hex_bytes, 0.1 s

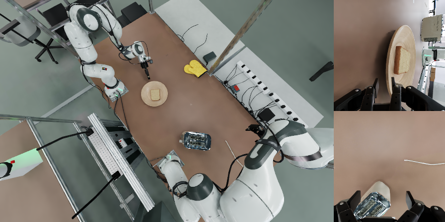R 565 662 -52, -4 100 -3, 56 0 -83, 89. L -199 1033 555, 27 54 -80, 19 -84 -50, 30. Camera 1094, 1 99 17, 100 -1 0

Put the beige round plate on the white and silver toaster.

8008008008008008000008057FE801800800800AAC
